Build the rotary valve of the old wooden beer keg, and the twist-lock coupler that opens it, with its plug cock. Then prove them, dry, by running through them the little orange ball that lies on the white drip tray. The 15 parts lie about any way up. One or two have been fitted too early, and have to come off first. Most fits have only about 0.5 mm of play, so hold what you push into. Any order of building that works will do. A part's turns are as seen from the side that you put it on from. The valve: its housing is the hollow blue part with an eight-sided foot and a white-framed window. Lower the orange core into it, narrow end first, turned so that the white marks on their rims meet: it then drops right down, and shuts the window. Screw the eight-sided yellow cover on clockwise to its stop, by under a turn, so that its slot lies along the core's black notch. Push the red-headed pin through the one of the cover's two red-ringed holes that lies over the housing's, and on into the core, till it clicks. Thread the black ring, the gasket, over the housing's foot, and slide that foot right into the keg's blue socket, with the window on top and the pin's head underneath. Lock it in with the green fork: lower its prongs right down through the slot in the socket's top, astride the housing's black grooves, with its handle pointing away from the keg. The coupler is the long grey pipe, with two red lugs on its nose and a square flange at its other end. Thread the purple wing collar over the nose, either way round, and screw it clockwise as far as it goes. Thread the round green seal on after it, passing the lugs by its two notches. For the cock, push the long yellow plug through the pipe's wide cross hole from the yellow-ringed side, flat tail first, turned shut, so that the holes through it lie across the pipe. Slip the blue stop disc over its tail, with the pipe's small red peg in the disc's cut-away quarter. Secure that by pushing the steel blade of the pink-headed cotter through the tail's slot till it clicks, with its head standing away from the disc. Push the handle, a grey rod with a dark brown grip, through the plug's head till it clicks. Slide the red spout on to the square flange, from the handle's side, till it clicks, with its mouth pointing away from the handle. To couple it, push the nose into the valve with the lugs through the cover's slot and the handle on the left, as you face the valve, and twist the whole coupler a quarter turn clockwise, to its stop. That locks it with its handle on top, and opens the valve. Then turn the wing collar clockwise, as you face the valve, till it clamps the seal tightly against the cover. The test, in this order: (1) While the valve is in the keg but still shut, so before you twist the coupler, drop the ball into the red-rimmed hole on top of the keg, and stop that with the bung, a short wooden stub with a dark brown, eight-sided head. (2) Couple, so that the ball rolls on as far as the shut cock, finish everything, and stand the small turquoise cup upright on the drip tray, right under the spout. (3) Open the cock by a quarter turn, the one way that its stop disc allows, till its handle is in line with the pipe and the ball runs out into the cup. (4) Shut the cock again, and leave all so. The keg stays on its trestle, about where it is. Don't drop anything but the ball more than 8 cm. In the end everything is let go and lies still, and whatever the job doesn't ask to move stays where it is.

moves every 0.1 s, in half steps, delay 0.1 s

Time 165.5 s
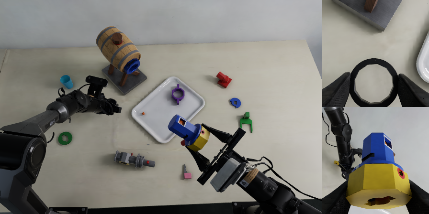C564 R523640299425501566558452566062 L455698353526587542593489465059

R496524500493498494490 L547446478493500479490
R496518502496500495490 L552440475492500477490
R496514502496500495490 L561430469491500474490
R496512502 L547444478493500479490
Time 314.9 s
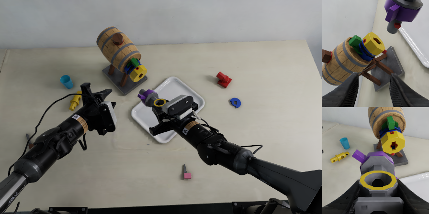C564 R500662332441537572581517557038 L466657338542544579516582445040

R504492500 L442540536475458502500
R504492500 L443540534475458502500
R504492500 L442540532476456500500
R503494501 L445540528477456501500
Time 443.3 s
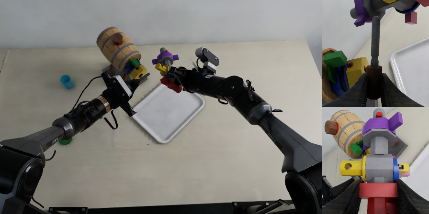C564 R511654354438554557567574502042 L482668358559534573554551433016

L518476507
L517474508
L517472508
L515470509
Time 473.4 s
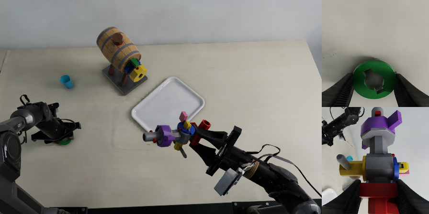C564 R523645300412497548528416545042 L411711323500600500596500528051

R504494509506504498490 L546434500512500486490
R503496507506504498490 L559442494510502483490
R503496507506504498490 L570448485510502478490
R503498507 L579446481511502476490
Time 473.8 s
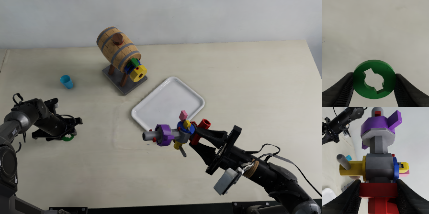C564 R523645301413496549529415544042 L418702324508599507595491529051

R502498506 L557458486508502483490
R502498504 L557456486510504483490
L564450486511506480490
L573442482513508475490
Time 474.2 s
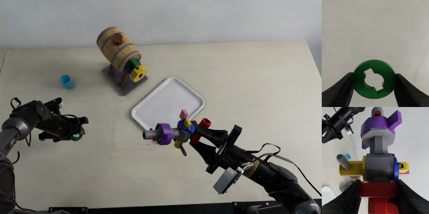C564 R524645301413496549528414543042 L428695322518598512594479528051

L556456484509506481490
L554454483511508480490
L559446481513508479490
L569436479516510476490
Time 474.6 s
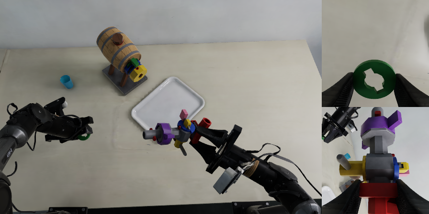C564 R524644301413496549528414543042 L436689321528594517592468525051

L554450483510508483490
L553450481512510482490
L557442480513512479490
L566432476516516476490
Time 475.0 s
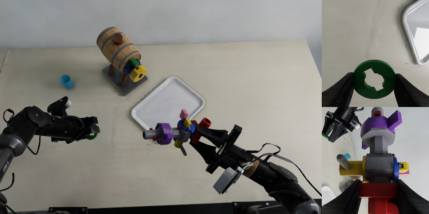C564 R524644301413496550528414543042 L445681319539590522588457519051

L550448480512512482490
L547446478512514482490
L551438476513514479490
L560428472516516476490
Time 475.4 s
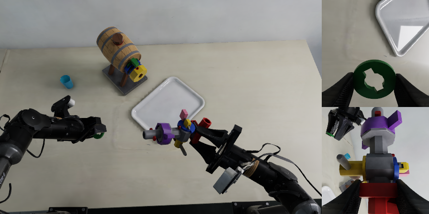C564 R524644301413496550528414543042 L454672317551582526583446510051

L546444476512514482490
L544440477512514482490
L547432473512516482490
L555420472515518478490
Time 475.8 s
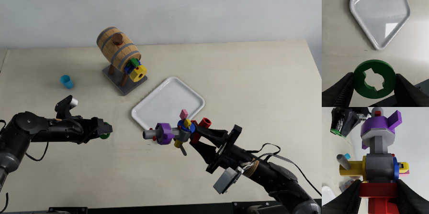C564 R524644301413496550528414543042 L461663313560575527577437502051

L543434479514514483490
L542434477512512482490
L547426473510512478490
L554416468511514476490
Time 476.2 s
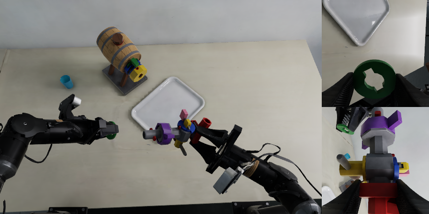C564 R524644301413496550528414543042 L468655310569567527571430495051

L541432474509512481490
L540432472507510480490
L545426468503510477490
L541432469504510479490
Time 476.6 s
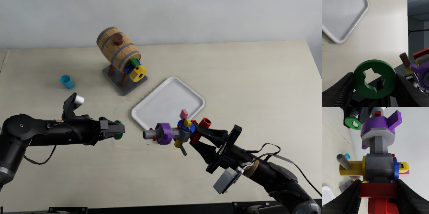C564 R524644301413496550528414543042 L473647308576560525564424490051

L542430467500508476490
L542432467499508477490
L533442470498508481490
L529446472498508481490
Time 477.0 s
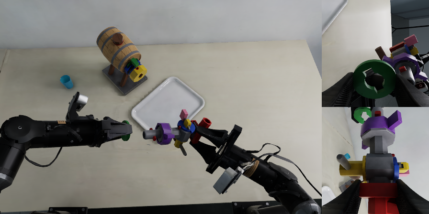C564 R524644301413496550528414543042 L481637304584550522553416489051

L525450472499508483490
L525450472497508484490
L519456474498506486490
L520468481500506489490
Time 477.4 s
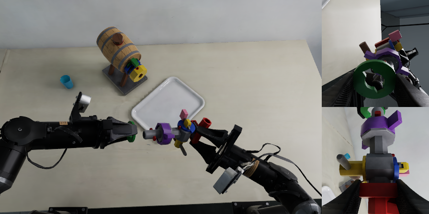C564 R524644301413496550528414543042 L485632301588544520546412491051

L520476485501506493490
L521482489504506494490
L521486493502504495490
L521488498
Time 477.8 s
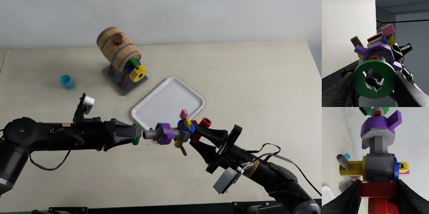C564 R524644301413496550528414543042 L488630299590541517543410491051

L520492502
L514492503
L509490501
L504488500
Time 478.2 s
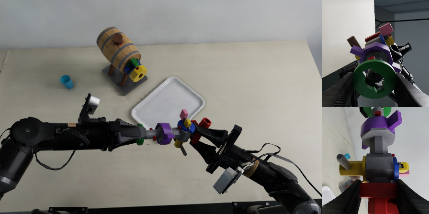C564 R524644301413496550528414543042 L490631299590541517542410491051

L504488498
L504488498
L504488498
L502490499
L502492499
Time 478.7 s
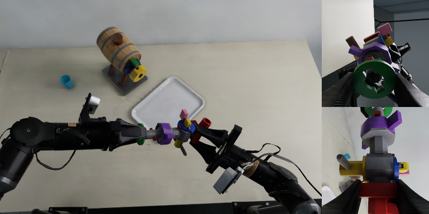C564 R524644301413496550528414543042 L490630299590540517542410491051

L502496499
hold
hold
hold
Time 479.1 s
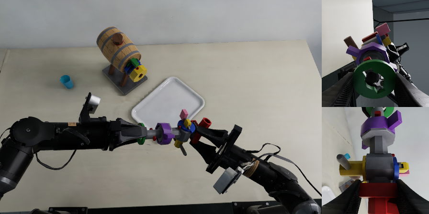C564 R524644301413496550528414543042 L491630299590540517541410490051

L501504497506496498490
L503508497509494496490
L502510495507496497490
L500508496
L498506496
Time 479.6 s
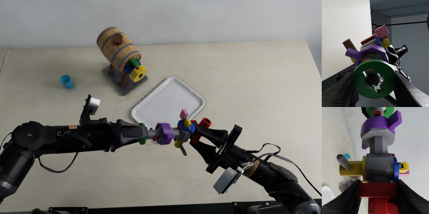C564 R524644301413496550528414543042 L491630299591537520540409489051

L498506494
L498506494
L498506494
L498504496
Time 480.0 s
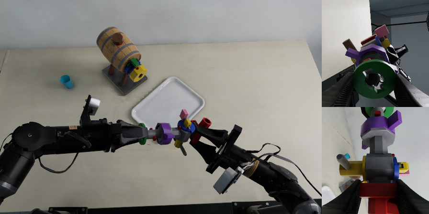C564 R524644301413496550528414543042 L491630299591537520540409488051

hold
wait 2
L500502500
L502504499
L504504500
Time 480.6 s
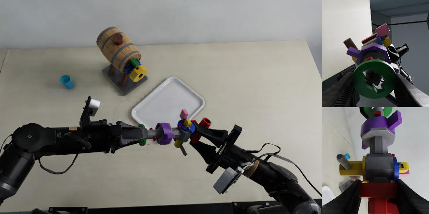C564 R524644301413496550528414543042 L491631298591537520540409488051

L507504501
L510504502
L510504502
L511506504
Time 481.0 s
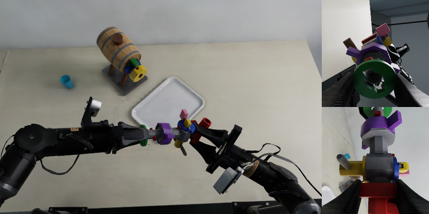C564 R524644301413496550528414543042 L492631298591537520540409487051

L513508505
L512508503
L509508501
L507508501
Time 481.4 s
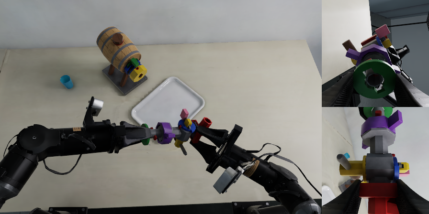C564 R524644302413496550528414542042 L493631299590537522540409487051

L505506502
L504506500
L504506500
L504504500
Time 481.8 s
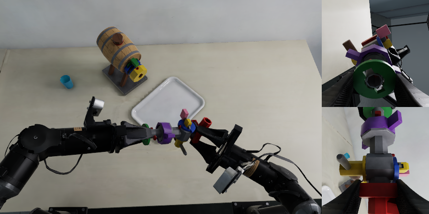C564 R524644302413496550528414542042 L493631299590537522540409487051

hold
hold
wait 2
L508504503
L518508505
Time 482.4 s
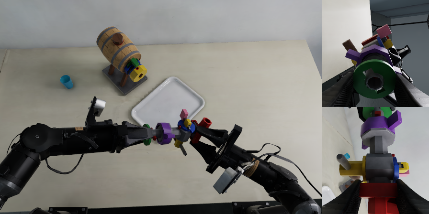C564 R524644302413496550528414543042 L494632299591537521540409488051

L515506504
L514506503
L515504504
L517506504
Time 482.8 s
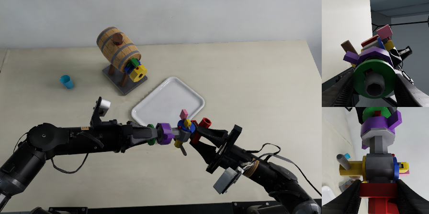C564 R524644301413496550528414543042 L497633299591537520540409488051

L512504503
L509502505
L509502505
L511504504
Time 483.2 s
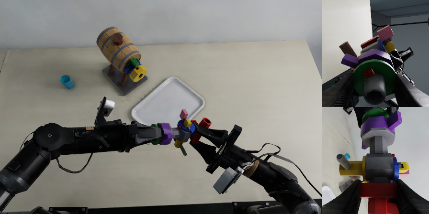C564 R524644301413496550528414543042 L499634300591537520540409489051

L511504504
L508502503
hold
hold
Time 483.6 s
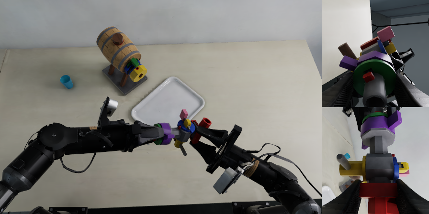C564 R524644301413496550528414543042 L500635300591537521540409489051

hold
hold
L498498501502500499515
L498498501502500499515
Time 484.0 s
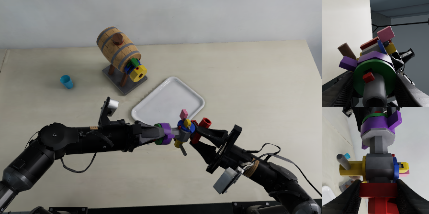C564 R524644301413496550528414543042 L501635300590537521540409488053

L498500501500500500510
hold
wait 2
L485494496
L472488490
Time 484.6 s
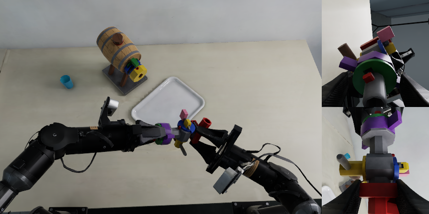C564 R524644301413496550528414543042 L500635300590537521540409488064

L447480488496496500500
L427474483495496498500
L439490494482488495500
L459508507471482493500
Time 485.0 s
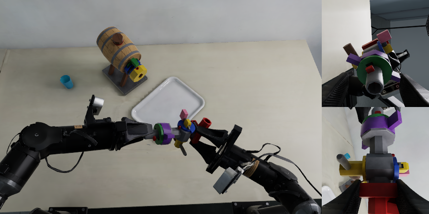C564 R524644301413496550528414543042 L492631301590536523539408492064

R500504515490504502490 L476522519462478492500
R503506532483508505490 L481522528458476490500
R504516549470514506490 L485522535458476488500
R504526559462518508490 L487524540455476487500
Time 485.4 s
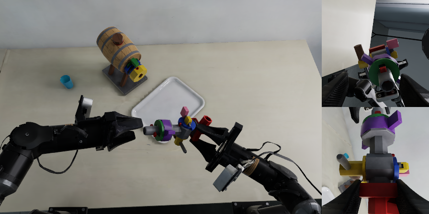C564 R524643303414496551530415544042 L487633303589537526536407510064

R504538564457520507490 L489524544455476487500
R503542562457520507490 L488524547455476487500
R502546556457520507490 L489522550457476486500
R501548552457518507490 L489520555459476485500
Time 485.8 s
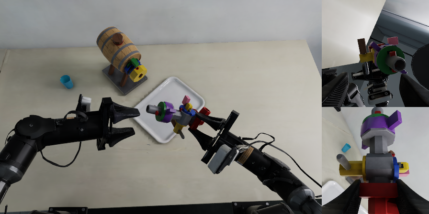C564 R524648312420503560540429558042 L486638310588538528527411537064

R499550548457518506490 L488518558459476485500
R496554545457518506490 L488518558459476485500
R492556543457518506490 L488520558459476485500
R489556540459518505490 L489520559461474484500
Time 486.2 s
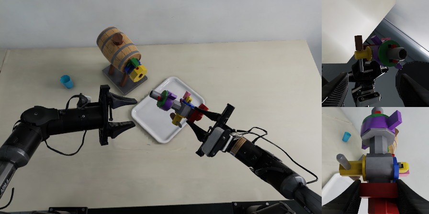C564 R524656321427516567552449569042 L484643319587539530513423562064

R486556539459516505490 L487522560461474484500
R484558538459516505490 L485524561461474484500
R479560537460516504490 L485526561459476485500
R475560537460518502490 L485528561459476485500
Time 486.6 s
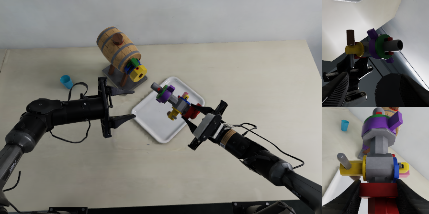C564 R522665328434530569561468573042 L482648328586539533498439579064

R470562537460518502490 L485530561461476484500
R467562534460518502490 L483532562460474483500
R463566531460516502490 L481536563460474483500
R462568527461516501490 L480536561460476483500
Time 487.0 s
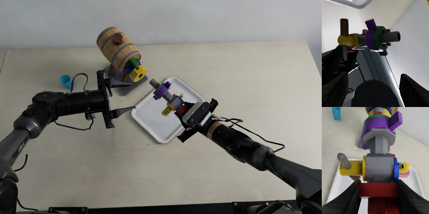C564 R517674335441544568570488570042 L480654337585540534483459590064

R472548516474510500490 L486524543473482488500
R473534514482506499490 L486522539476484489500
R473524514487504499490 L488520538478484490500
R470522517488502498490 L486522539476484489500
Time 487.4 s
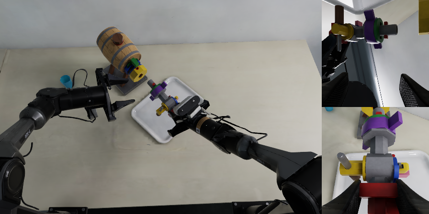C564 R513682338445553564576500565042 L478660344584540536471476593065

R480516509492500497490 L490514526483488492500
R483508507498498494490 L490512522486490493500
R485502506500496496490 L491510519489490494500
R484500509502496495490 L492510521489490494500
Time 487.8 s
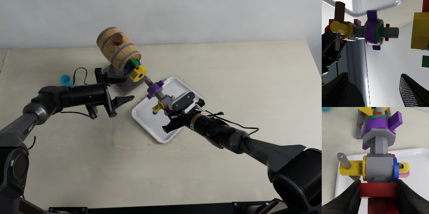C564 R510684341446556563578505562042 L476664348584540537465487593065

R485500506502494495490 L491510519489490494500
R487502506502494495490 L491508519489492494500
R487502506501494493490 L490508517489492494500
R487500506501494493490 L492506517489492496500
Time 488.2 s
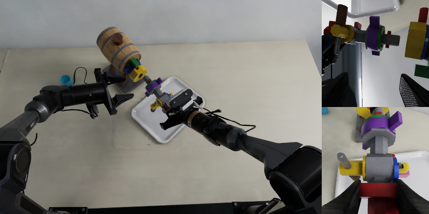C564 R508683343447556564579505561042 L475666351583540538461493592065

R488500503503492492490 L493506514491494495500
R490502498504492494490 L496500511494496496500
R491504495504492494490 L496498506
R493504494504492494490 L497496503
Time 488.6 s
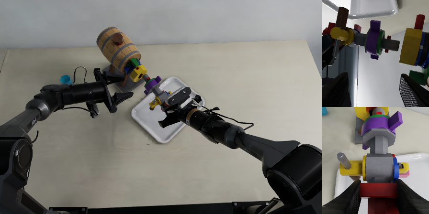C564 R507683344447556564579505561042 L475667352583541538459498591065

R493502494504492494490 L499496503
R494502496504492494490 L498496501
R494502496502494495490 L498496501
R497500497502494495490 L498496501
